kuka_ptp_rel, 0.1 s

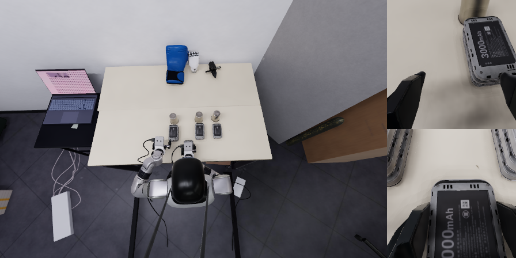R joints -16 -2 52 -13 41 31 -72, 260 6 13, 81 -1 -58, -2 -100 0, 63. L joints -6 44 -4 -40 -72 53 42, 286 160 76, 81 -11 -58, -14 -99 0, 73. Camera 0 -15 1006, 35 -2 -94, -6 -100 0

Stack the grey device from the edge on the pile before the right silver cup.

R: PTP_REL {A1 -0.10, A2 -0.17, A3 -1.02, A4 -3.93, A5 1.86, A6 3.41, A7 -2.58}
R: GRIP(51.6)
L: GRIP(72.6)
